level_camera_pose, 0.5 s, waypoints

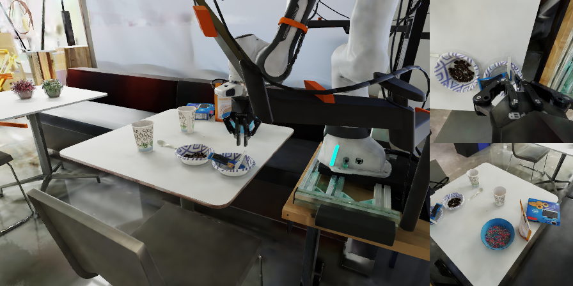R 94 370 908, 3 100 -1, 92 -3 -39, 22. Camera 464, 0 38 93, 100 0 0
R523592477503600499592497461022

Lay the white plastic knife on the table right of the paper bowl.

R523606477500600500593500464022
